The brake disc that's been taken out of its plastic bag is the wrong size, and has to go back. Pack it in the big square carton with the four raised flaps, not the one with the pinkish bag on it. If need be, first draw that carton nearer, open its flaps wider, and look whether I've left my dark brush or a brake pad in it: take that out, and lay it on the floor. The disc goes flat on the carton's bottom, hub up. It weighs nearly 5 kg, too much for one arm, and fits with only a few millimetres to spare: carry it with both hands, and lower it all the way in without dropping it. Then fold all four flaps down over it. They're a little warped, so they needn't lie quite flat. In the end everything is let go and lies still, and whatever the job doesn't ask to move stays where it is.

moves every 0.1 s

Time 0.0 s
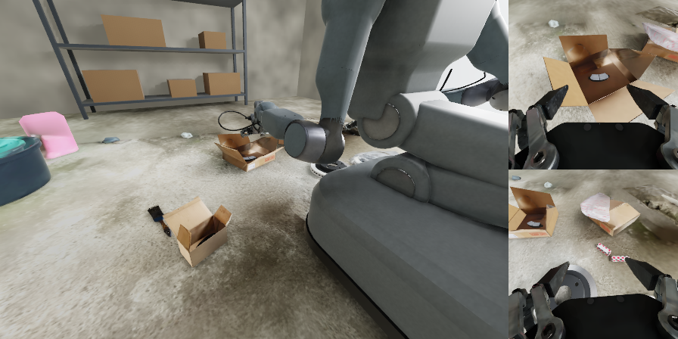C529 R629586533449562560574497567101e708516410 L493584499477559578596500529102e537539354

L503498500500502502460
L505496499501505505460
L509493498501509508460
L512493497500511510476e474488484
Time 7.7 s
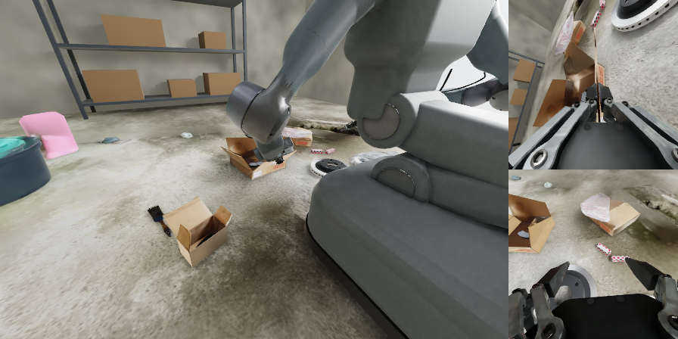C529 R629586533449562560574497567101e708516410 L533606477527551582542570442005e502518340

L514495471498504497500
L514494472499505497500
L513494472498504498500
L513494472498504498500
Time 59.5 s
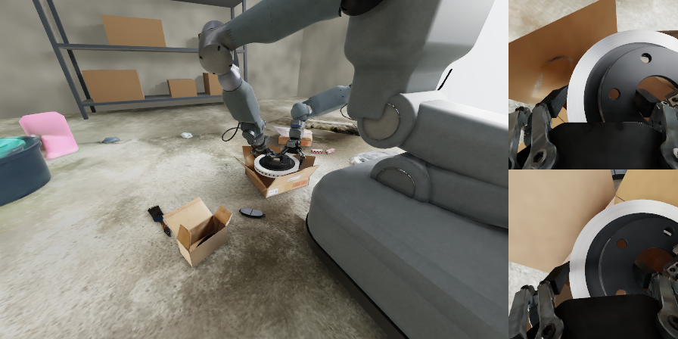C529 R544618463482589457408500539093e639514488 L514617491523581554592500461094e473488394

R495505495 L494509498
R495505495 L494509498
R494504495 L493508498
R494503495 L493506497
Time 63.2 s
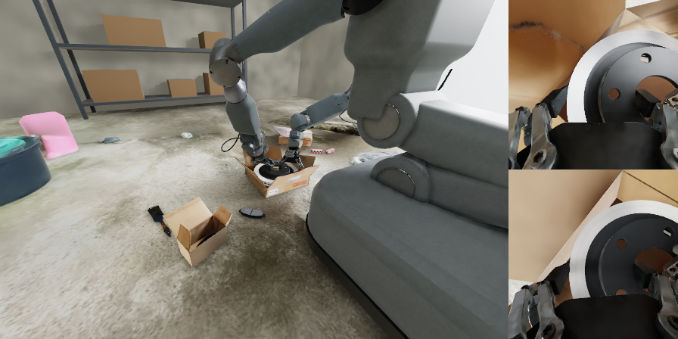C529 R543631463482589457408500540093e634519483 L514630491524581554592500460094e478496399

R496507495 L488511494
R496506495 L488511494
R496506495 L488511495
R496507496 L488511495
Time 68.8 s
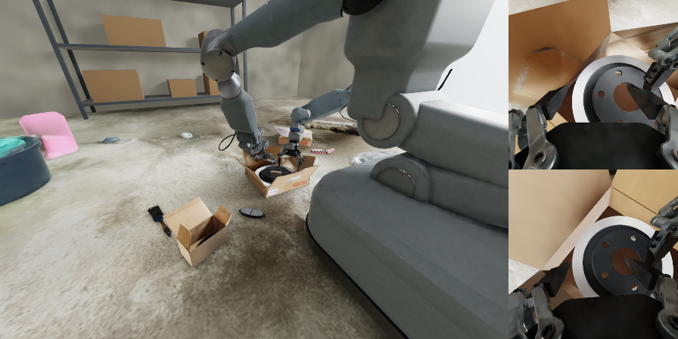C529 R542622468478587455408497539101e637516487 L515620488531574560590497457102e475492392

R514505505 L480516474494498504500
R513509502500500497500 L480520476494498504500
R514509502500500497500 L480521475494498504500
R514509503501500496500 L479522475494498504500
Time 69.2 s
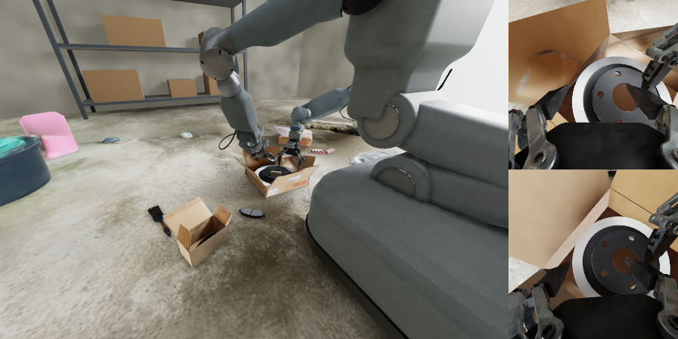C529 R543622469478587455408497539101e638515487 L515620487530575559590497457102e474491392

R514509502501500496500 L479522475494498504500
R511508502 L484515482495498503500
R507505501 L492507491497499501500
R505503501 L496503496
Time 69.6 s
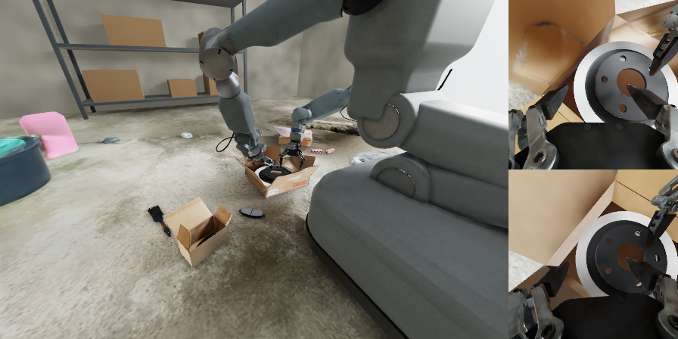C529 R545623469480587455408499539101e638515487 L511624483528578556591498458102e474491391

R503502500 L497503497
L498502498
L500501498
hold
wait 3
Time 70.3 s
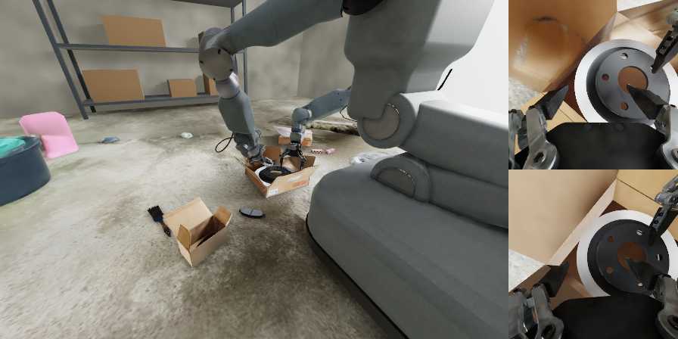C529 R546624469481587456408499539101e639515487 L510625482527578556591498459102e474490390

R502490498501500500460 L499490502500501501460
R504479495501499500460 L496480504499501501460
R504463490502497501460 L493464511498501502460
R503452487502496501460 L493454513497502502460
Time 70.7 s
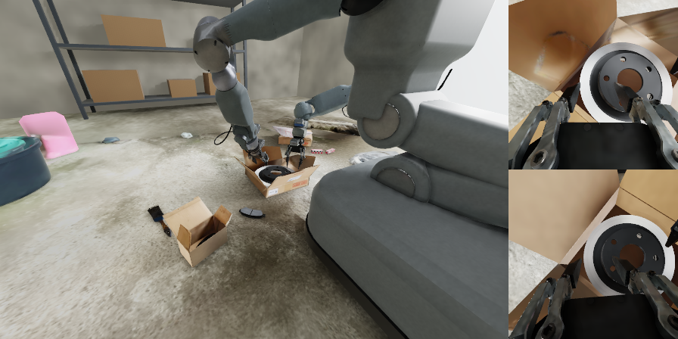C529 R549615467483589457408500538054e644512490 L508616483526581552591498458056e471484389

R504444485503495501460 L494444517498503502460
R504440484503495501460 L492441517497502503460
R506442481504494501468 L490444519496503503465
R509446479504494501481 L489447522496504504478
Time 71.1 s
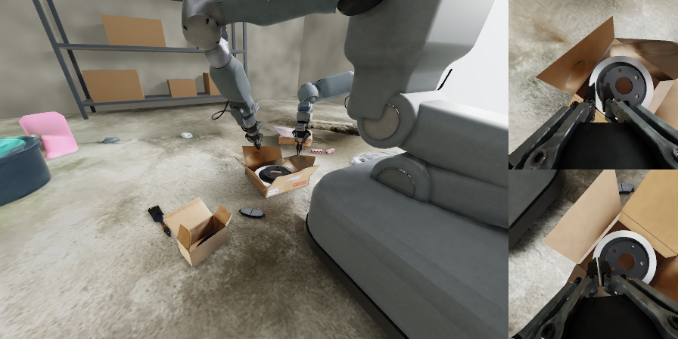C529 R553594461486591461406500533002e651505495 L504595488525586545589498454004e468472387

R513460474505493500496 L483462524495503505492
R516474473506492500500 L481474526494504505500
R515484474505492500500 L483485523494503505500
R516493474505493499500e498488507 L478494525494503506500
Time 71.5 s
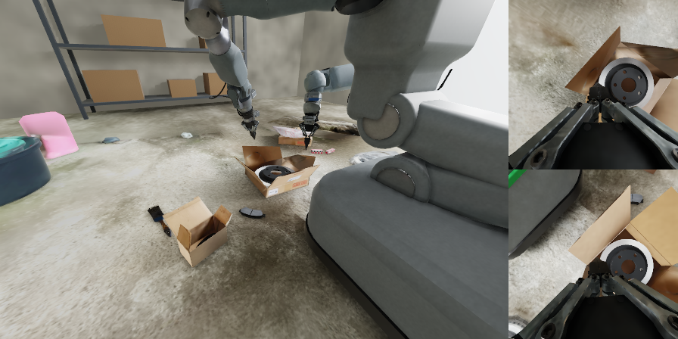C529 R560585452491594467403499524000e653501498 L498586496521591535587499450000e469466396

R519501472506492499500e495489507 L477503525492504507500
R522504469507491499500 L473506528492504508500
R519509468506491499500 L474511527493504507500e520493551
R516514469505492499500 L475518524493503506500e524497551
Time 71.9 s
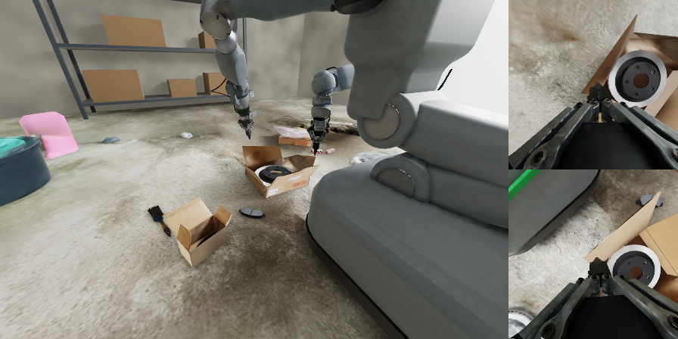C529 R568589442496597476401499514000e651500499 L491590505516596523583499444000e475465414

R512513477503494499500 L479515517494502505500
R508517482502496499500 L485518513497500504500
R504524487502497500500 L490525510498500503500
R503526490 L498527503
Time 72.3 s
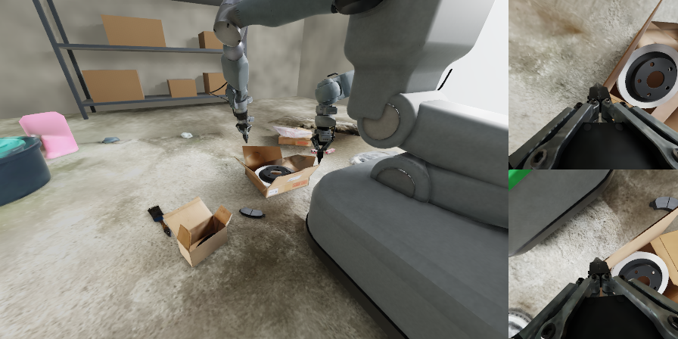C529 R571597436498598479400500508000e648503497 L487598510512598517582500443000e481469425

R500523497 L500523500
R496515504 L500515496e504503505
R495510506 L503509495e502498503
R494503508 L503501493
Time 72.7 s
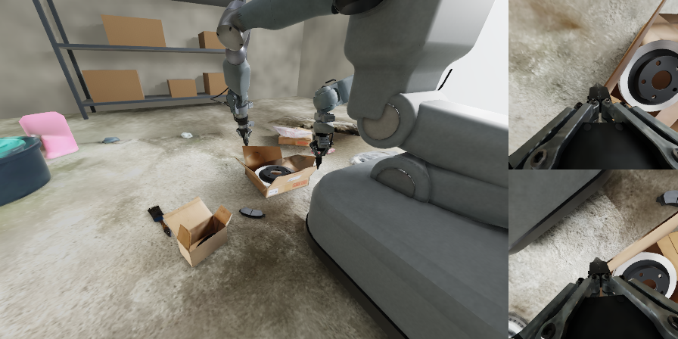C529 R571602437498598479400500508000e648505496 L487604509512598518583500444000e483471426

R494499509 L505500489
R492495513 L507498486
R490493516 L509498484
R488493519 L511498482
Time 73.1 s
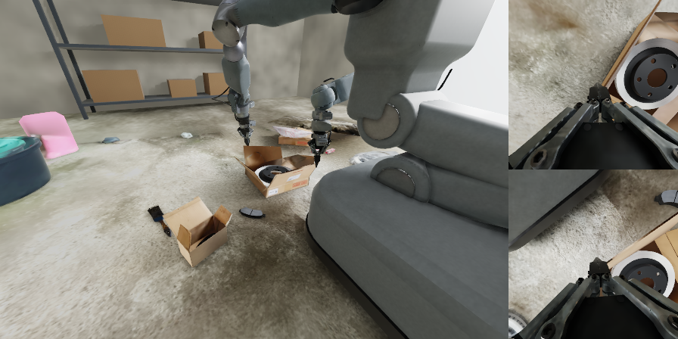C529 R569601440499598478400501507000e647504497 L489602505511598518583501444000e480468423

R488493520 L512498480e494486493
R487494523 L513499479e494486494
R486494524 L512498479
R486496524 L511500480
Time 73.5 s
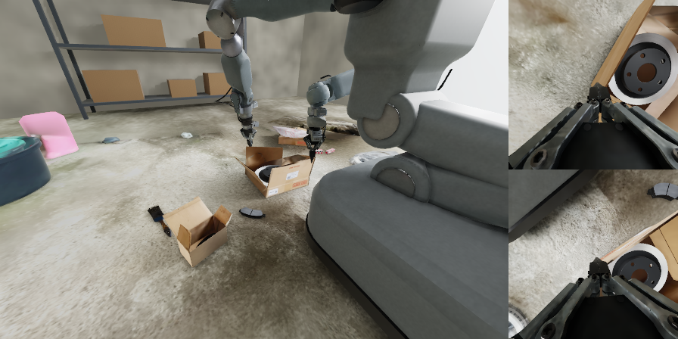C529 R565599448499598479400500508000e646501498 L493601497511598518583500444000e477464419

R486496522 L510503481
R486498520 L508506481
R486499520 L507508480e498494497
R489503519 L508511477e498495498
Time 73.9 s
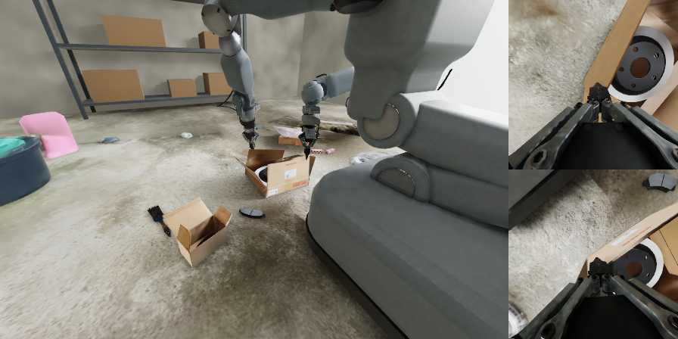C529 R561599455499598479400500508000e644500499 L496604489512598518583500444000e475463416

R491506519 L508513475
R492510519e493494503 L511515476
R491511521e491495503 L512518475
R490514524 L513521477
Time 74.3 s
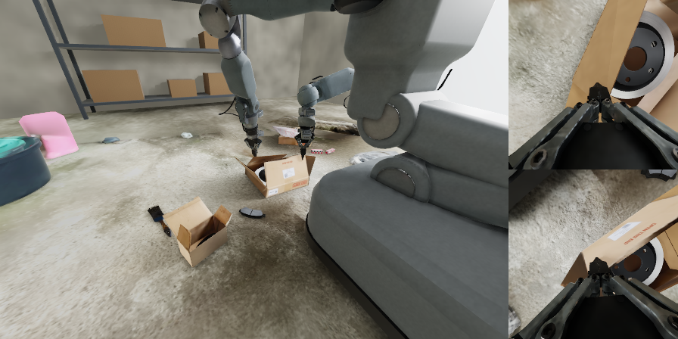C529 R558603463498598479400500508000e642499500 L500610480511598518583501444000e474465413

R489516525 L512524480
R488518524 L509525484e504512505
R489520523 L507526487e505513507
R490524520 L504522492
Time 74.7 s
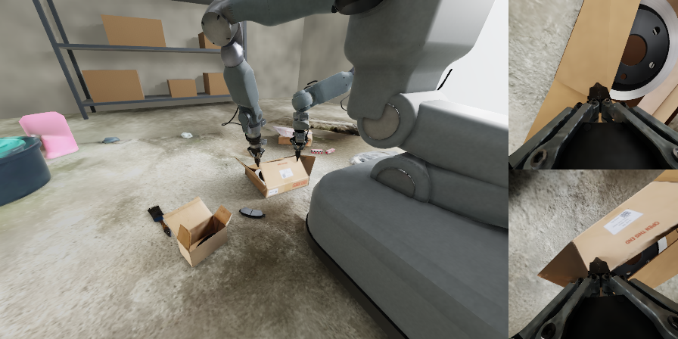C529 R555609471498598479400500508000e638500499 L503618474512598517583500444000e475469414

R490526518 L503520494
R493527514 L501514498
R494527512 L500510499
R497524508 L500504501
